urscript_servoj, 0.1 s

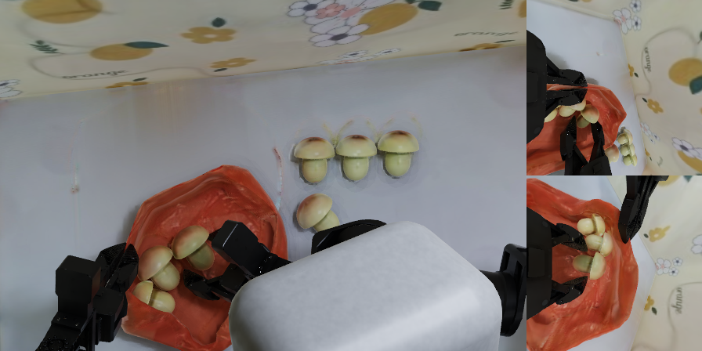R joints -17 -25 71 -114 -49 40 -31, 250 144 19, 37 60 -71, 75 -65 -15, 62. L joints 60 44 14 -143 36 30 7, 267 249 86, 66 -28 -69, -39 -92 0, 1. Camera 119 55 1105, 22 -3 -97, -14 -99 0
servoj([-0.2990, -0.4379, 1.2348, -1.9834, -0.8596, 0.7003, -0.5329]) # right
rq_move(83) # right
servoj([1.0549, 0.7650, 0.2435, -2.4953, 0.6359, 0.5200, 0.1204]) # left
rq_move(251) # left

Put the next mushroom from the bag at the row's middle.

servoj([-0.3005, -0.4345, 1.2348, -1.9807, -0.8589, 0.6985, -0.5310]) # right
rq_move(84) # right
rq_move(255) # left
